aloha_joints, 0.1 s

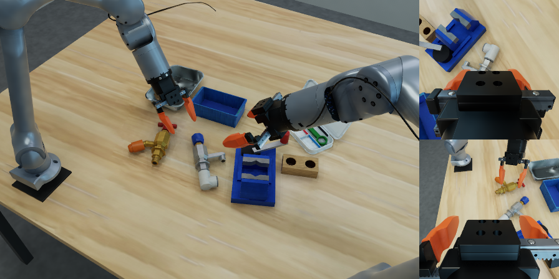R joints 50 75 -71 45 26 -22, 124 -94 316, 4 74 -67, 99 -11 -6, 91. L joints -37 103 -76 50 -31 80, 210 90 169, -17 -53 -83, -87 48 -13, 56. Camera -380 -279 863, 61 30 -74, 45 -89 0
[-0.641, 1.792, -1.328, 0.878, -0.534, 1.399, 0.62, 0.878, 1.304, -1.237, 0.779, 0.459, -0.390, 1.00]

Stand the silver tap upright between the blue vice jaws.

[-0.597, 2.039, -1.504, 1.008, -0.536, 1.675, 0.62, 0.878, 1.304, -1.237, 0.779, 0.459, -0.390, 1.00]
